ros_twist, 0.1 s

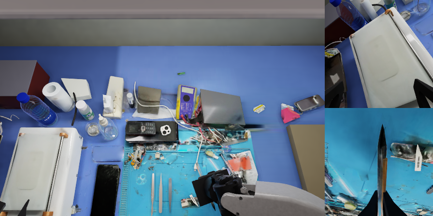R 431 -109 47, 21 6 -98, -33 94 -1, 6. L 379 391 187, 77 1 -64, -33 -84 -42, 89. Camera 357 22 743, 42 0 -91, 1 -100 0

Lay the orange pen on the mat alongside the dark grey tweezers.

right_twist: {linear: {x: 0.002, y: 0.116, z: 0.019}, angular: {x: -0.08, y: -0.11, z: -0.69}}
right_gripper: {position: 0.000}
left_twist: {linear: {x: 0.000, y: 0.000, z: 0.000}, angular: {x: 0.00, y: 0.00, z: 0.00}}
left_gripper: {position: 0.089}
